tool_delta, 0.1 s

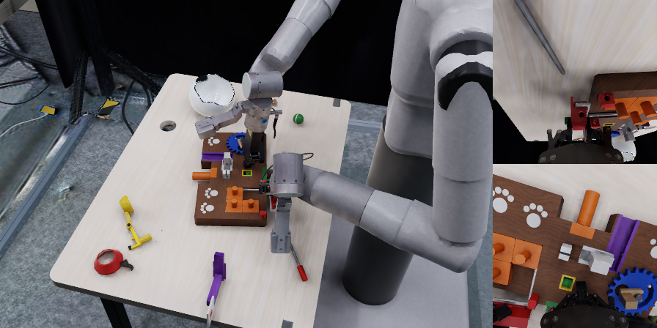R 3 946 903, -14 99 -4, -27 0 96, 0. L 75 930 794, -2 84 54, -100 -3 1, 21. Camera 984, 0 72 69, 100 0 0

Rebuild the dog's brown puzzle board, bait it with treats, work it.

R497501502500499500500 L508495502506496503479
